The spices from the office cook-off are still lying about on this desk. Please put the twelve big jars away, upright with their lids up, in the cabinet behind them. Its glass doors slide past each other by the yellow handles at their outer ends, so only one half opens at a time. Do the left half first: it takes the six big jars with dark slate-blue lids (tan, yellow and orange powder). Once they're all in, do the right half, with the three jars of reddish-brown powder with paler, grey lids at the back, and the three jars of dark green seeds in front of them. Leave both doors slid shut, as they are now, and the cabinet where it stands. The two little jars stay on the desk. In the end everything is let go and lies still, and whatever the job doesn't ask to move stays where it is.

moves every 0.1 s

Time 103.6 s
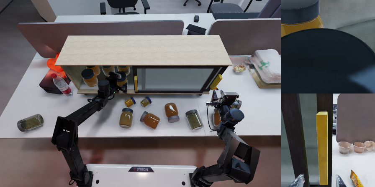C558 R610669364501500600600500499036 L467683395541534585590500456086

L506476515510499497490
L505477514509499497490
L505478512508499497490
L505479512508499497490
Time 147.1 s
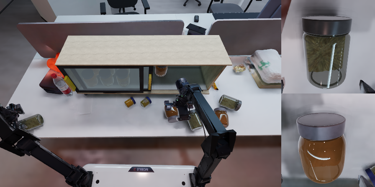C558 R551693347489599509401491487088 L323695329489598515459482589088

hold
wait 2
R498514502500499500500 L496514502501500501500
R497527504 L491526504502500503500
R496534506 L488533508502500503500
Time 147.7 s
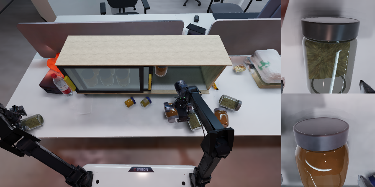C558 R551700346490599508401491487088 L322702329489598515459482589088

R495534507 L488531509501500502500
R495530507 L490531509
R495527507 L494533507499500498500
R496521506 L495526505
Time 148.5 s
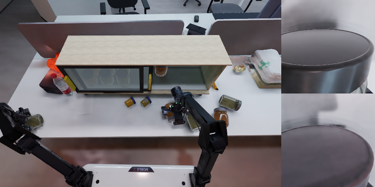C558 R549715348490599508401491486086 L319715332489598515459482589080

R498500502501500500479 L500504500500500499478
R498493502501500500479 L500497499500500500478
R498485502 L501489499
R498471504503506503490 L507477500500502500490
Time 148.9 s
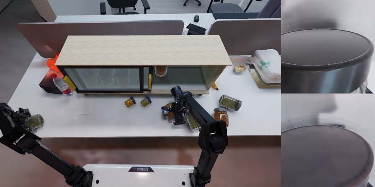C558 R549713347491599507401491487086 L320714331491599513459484590080

R496460509507512507490 L513466503501504500490
R496461512510517510490 L520464508500508499490
R495469512511519512490 L527468511499510497490
R495477512511519512490 L533477511498512495490
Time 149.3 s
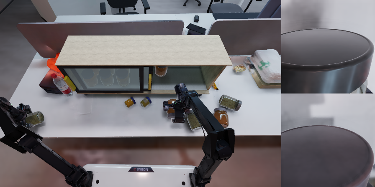C558 R549703349484597518402483506086 L328704333495599511467488594080

R494479513511519513490 L536481510497512495490
R494479516511519513490 L535481510498513495490
R495478517512519513490 L534481510499513496490
R495478517512519513490 L535483509499512496490
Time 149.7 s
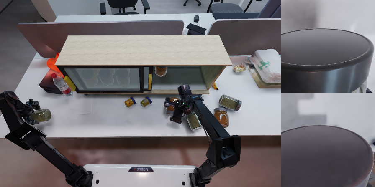C558 R549699351479593531408471527086 L341699336503600506482495598080

R495477517513519514490 L536485508499512496490
R495476518513518515490 L538488507498512496490
R495476518513518515490 L538489507499511496490
R496475519514518515490 L538489507499511496490
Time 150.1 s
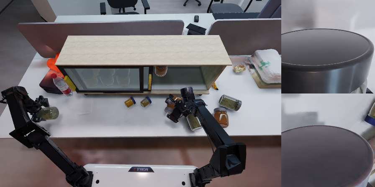C558 R549696354476586545422456544086 L355696339507600501496499600080

R496474519514518515490 L538489507500511497490
R497473520514518515490 L538491505500511497490
R498472521515518515490 L538491505501510498490
R499472521515518515490 L538492505502510498490
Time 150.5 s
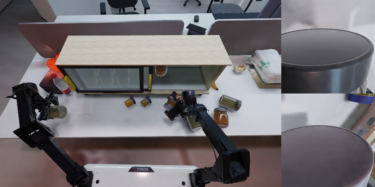C558 R550692356476578558441441556086 L369693340510600498510501599080

R500471522515517515490 L538493505502510499490
R500470522515517515490 L537494505503510499490
R500469522516517516490 L537494505503509499490
R501468521516517516490 L537494504503509499490
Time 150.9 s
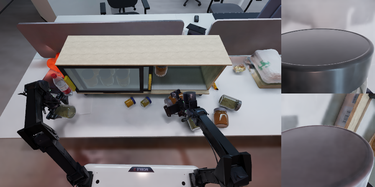C558 R551689360479569569464429561086 L383692341509600498524500597080

R501467522516517516490 L538495504503509500490
R502466522517516517490 L538496504502508500490
R503465522517516517490 L537496504502507500490
R504464522517516517490 L536496503502507500490
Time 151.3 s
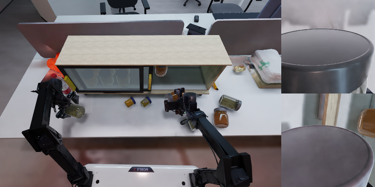C558 R553686364485559579490420559086 L398691342509600498535499594080

R505463522518516518490 L536496502502507500490
R506463522518516518490 L537497503502507500490
R506463522517515519490 L537497503502507500490
R507463522517515519490 L537497503502507500490
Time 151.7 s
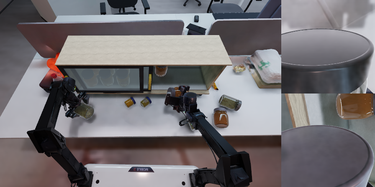C558 R556682369491548587517415549086 L412691342507600498546499589080

R508465522517515519490 L536497503502507500490
R511466522517515519490 L537498503501507500490
R512466522517515520490 L537498503501507500490
R512466522517514520490 L537498503501507500490
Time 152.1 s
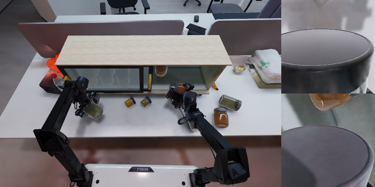C558 R560679374499540592542417537086 L426691343506600498555499583080

R512466523518514520490 L537498503501507500490
R513464524519513520490 L537499503501507500490
R514462525519513520490 L537500503500507500490
R515462526519513521490 L537500503500507500490
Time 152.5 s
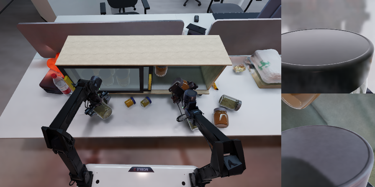C558 R564678380508533594564426521086 L440690344505600498564499577080

R515463526519513521490 L537500501500507500490
R516465525519512521490 L538499500500508499490
R517465525519512521490 L538499500501508499490
R517465526520512521490 L537500500501508499490
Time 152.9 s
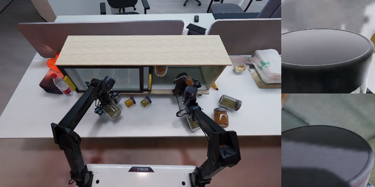C558 R570678388516527595581442503086 L455691343504600498573498569080

R517465526520511521490 L537501500501508499490
R516466525520510520490 L534501500501507499490
R515467522519509517490 L530500499501506499490
R513467519517507514490 L524500499501505499490
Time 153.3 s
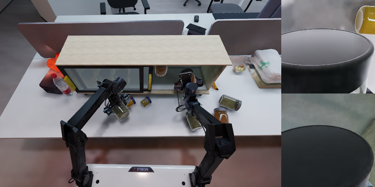C558 R576678395523522595591460487086 L467691343505600499579497561080

R508467513515504509490 L514500500
R506468511515504508490 L511500501500502499490
R506469512515504507490 L512499501500502499490
R507469512514504507490 L514499500501503499490
